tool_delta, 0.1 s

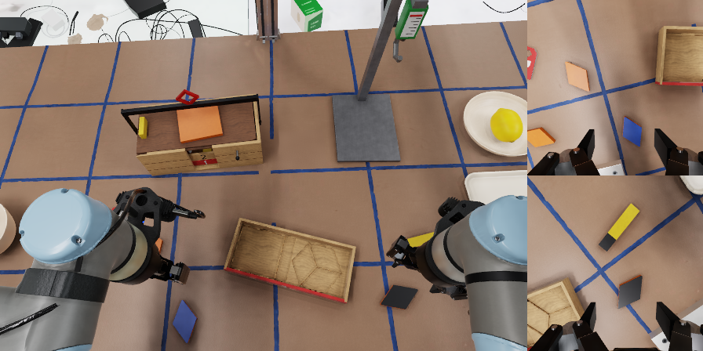R 256 679 97, 0 100 -1, 80 -1 -60, 73. L -220 634 98, 0 100 0, 97 0 -23, 71. Camera 798, -4 91 42, 100 5 0

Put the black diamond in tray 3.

R494507510500500503499 L484507516500500502501
